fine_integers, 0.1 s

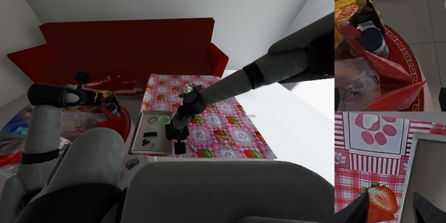R 316 15 80, -1 -1 -100, -7 100 -1, 40. L 478 440 221, 75 11 -65, -2 -98 -19, 89. Base. Camera 64 58 544, 70 0 -72, -1 -100 0
31642,1485,8025,1026,-31316,188,4014,47849,44001,22066,-27099,1468,-12256,8912,0,0,0

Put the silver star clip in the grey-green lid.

30855,-2817,7190,4839,-30919,82,4164,47851,43996,22057,-27119,1479,-12260,8909,-1,-1,-6
